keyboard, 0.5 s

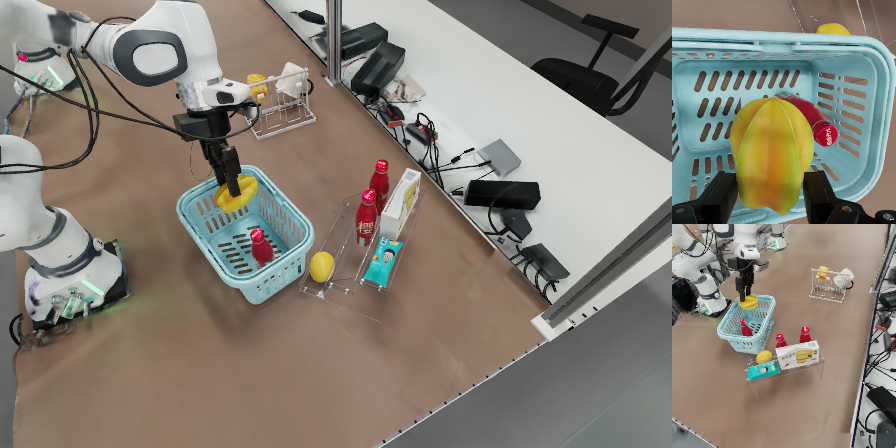R -241 631 570, 9 94 -33, 61 -32 -73, 48. Camera 891, 0 80 60, 100 0 0

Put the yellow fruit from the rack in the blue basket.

> a9 f3 s4 e1 x40
